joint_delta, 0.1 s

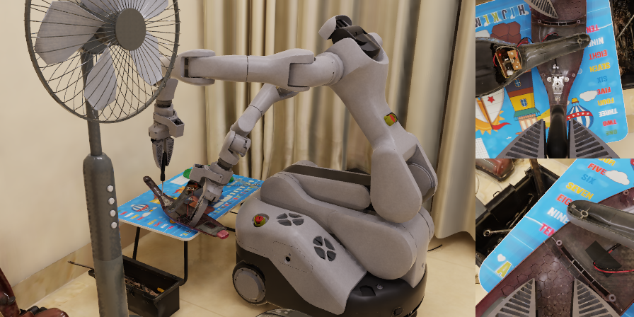R joints 24 12 -119 -71 126 -16 -44, 432 265 23, 36 30 -88, 65 -76 0, 38. L joints -44 42 103 -66 40 -66 -41, 598 242 203, 15 -6 -99, 12 99 -4, 25. Camera -689 1515 875, 56 -76 -34, -81 -59 0

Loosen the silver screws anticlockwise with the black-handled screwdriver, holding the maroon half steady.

R500499501500499500500501 L481493537499498513524475
